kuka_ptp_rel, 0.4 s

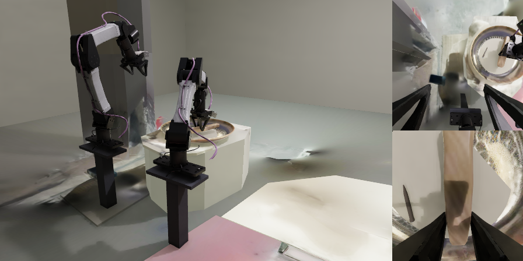R joints 26 136 113 -68 0 42, 409 -22 51, -2 -2 -100, -27 -96 2, 40. L joints 13 74 91 -78 5 11, 275 269 324, 50 3 -87, 2 -100 -2, 90. Camera -694 -806 455, 77 56 -30, 59 -81 0

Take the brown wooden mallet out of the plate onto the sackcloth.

R: PTP_REL {A1 0.03, A2 0.03, A3 1.36, A4 -1.43, A5 0.00, A6 0.03}
R: GRIP(0.0)
